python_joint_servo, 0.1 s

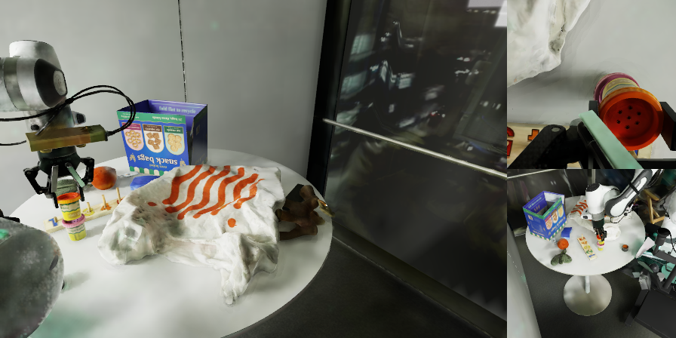R joints 18 0 24 -138 -1 130 -24, 296 -335 107, -11 11 -99, 40 91 6, 51. Camera -342 57 499, 34 -83 -44, -92 -39 3
arm.servo_j([0.312, -0.005, 0.415, -2.406, -0.019, 2.261, -0.421])
arm.gripper.move(0.051)

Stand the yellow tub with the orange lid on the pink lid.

arm.servo_j([0.309, 0.001, 0.419, -2.406, -0.021, 2.265, -0.419])
arm.gripper.move(0.012)
